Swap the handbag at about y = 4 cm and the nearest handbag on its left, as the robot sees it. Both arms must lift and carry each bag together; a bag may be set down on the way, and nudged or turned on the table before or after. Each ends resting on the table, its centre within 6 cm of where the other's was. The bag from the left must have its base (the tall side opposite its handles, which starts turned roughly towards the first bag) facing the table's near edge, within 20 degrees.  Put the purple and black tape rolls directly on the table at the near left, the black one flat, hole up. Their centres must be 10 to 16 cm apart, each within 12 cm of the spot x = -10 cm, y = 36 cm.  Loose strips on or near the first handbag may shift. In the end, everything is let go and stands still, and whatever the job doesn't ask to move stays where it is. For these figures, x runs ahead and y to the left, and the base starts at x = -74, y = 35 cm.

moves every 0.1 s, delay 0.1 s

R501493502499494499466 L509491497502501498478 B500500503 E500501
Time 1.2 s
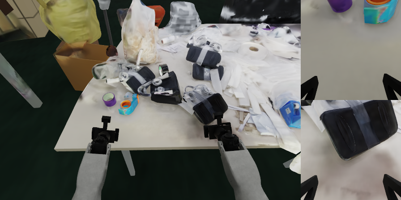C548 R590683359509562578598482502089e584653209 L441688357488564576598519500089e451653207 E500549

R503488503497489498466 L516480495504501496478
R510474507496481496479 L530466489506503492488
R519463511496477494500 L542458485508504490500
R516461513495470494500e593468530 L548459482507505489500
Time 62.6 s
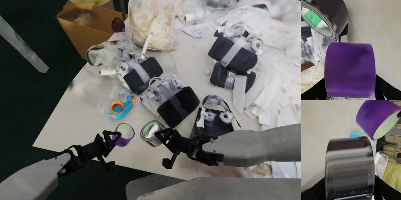C563 R513672285426557536450418528058e656606271 L470672284564557552456582464060e378589181 E485563

R497546498 L507553494
R499543500e489521488 L504544500
R498531499e493517487 L502529504
R500523495 L503521501
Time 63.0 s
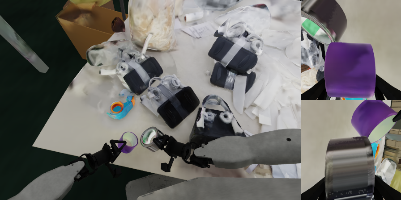C563 R512689285426557535448418524058e651613270 L472692281565557551456582464060e383599182 E485563

R500518492 L503515500
R499513499 L502514500
R498506501 L502510500
R499502500 L502504499
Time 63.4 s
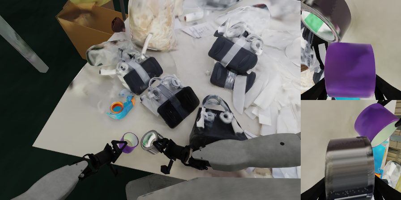C563 R512696283426558534447418524058e650616267 L472697282565556552457583464060e385603183 E485563

L501501499
L501501499
L501502499
L501502499
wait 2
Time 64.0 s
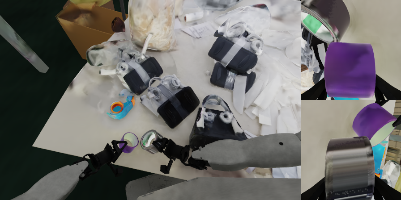C563 R512696284426557535448418524058e649616267 L472698282565556552457583465060e385603183 E485563

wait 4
R500503500500500500533 L500502500500500500530
R500506500500500500533 L500504500500500500530
R500509499500500500527 L500506500500500500525
R501511499500500499508 L499507500500500500506
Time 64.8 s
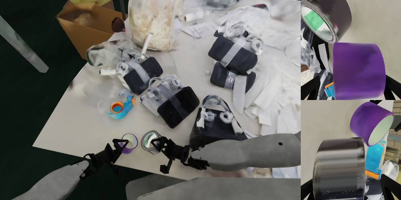C563 R512696284425556535449417523085e649617267 L473698283565555552457583465086e385604184 E485563

R501511499 L500507499
R501510499 L500507499
R501510499 L500507499
R501510499 L500507499
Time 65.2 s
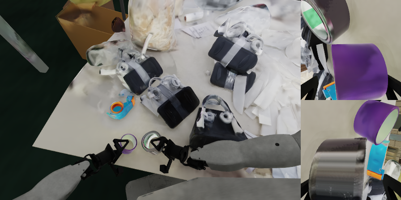C563 R512699284425556536449417523089e648618267 L473700283565555552457584466089e386605184 E485563

R501510499 L500507499
R501510499 L500507498
R508506495 L493504494
R515503491 L487502489
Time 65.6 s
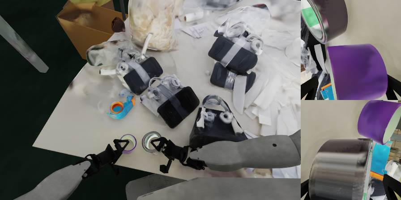C563 R512702284425556536449417523089e648619266 L473702283565555552457584466089e387606184 E485563

R521501488e516491488 L481501485
R526502488e518488487 L477501483
R524492489 L480491485
R520482491 L484482487
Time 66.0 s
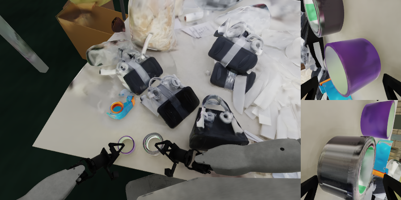C563 R518702280425556535450417524089e652616263 L466702278565555553457584466089e384601181 E485563

R516465495 L488467490
R516456497 L488458491
R513458499 L489460494
R511467501 L490468496
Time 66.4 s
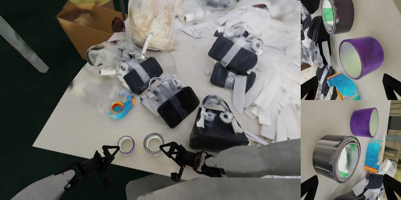C563 R522687276424556534450417524089e659608262 L463689273566555552458584466089e380591177 E485563

R509486502 L494485497
R506497502 L497496498
R504502502
R503503501
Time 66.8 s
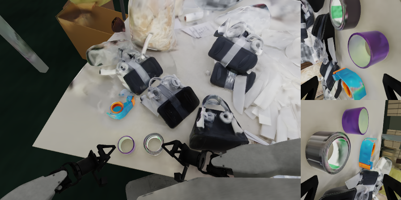C563 R524680276424555534450417524089e662603262 L461683273565555552457584466089e378585175 E485563

R503503501
R503503501
R503502502
R502501502
R502501501
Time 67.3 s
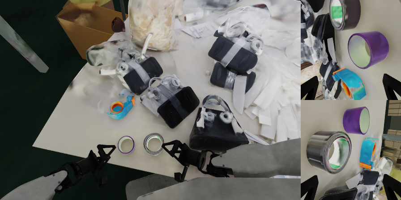C563 R524681276425556534449417524089e662603263 L461683273565555552457583466089e378585175 E485563

hold
hold
hold
hold
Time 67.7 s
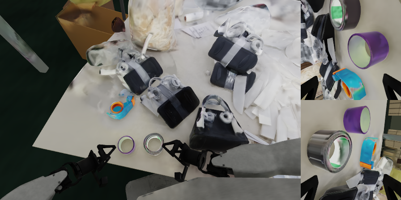C563 R524681276425556534449417524089e663603263 L461683273565555552457583465089e378585175 E485563

hold
hold
hold
hold
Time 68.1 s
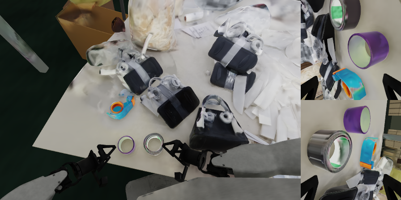C563 R524681276425556534449417524089e663603263 L461683273565555552457583465089e378585175 E485563

hold
hold
hold
hold
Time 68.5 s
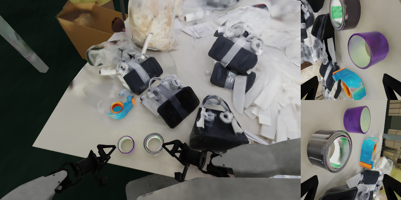C563 R524681276425556534449417524089e663603263 L461683273565555552457583465089e378585175 E485563

done
